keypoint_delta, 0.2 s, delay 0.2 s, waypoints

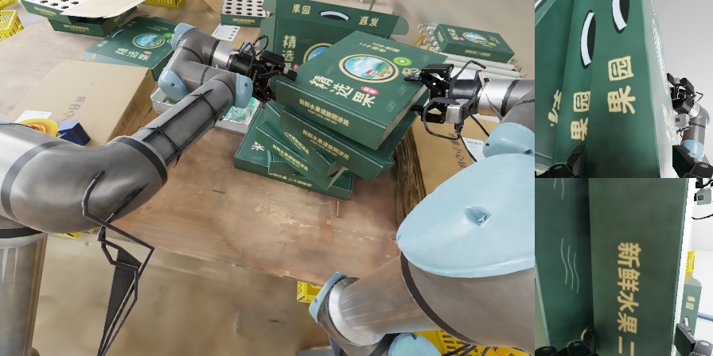R 414 381 579, -50 49 72, -39 -86 31, 79. L 95 406 590, 94 25 -25, 21 -96 -19, 87. Camera 767, 6 81 58, 100 -8 0

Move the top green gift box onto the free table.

R500500500485468512515534488 L505502498492540508508464491
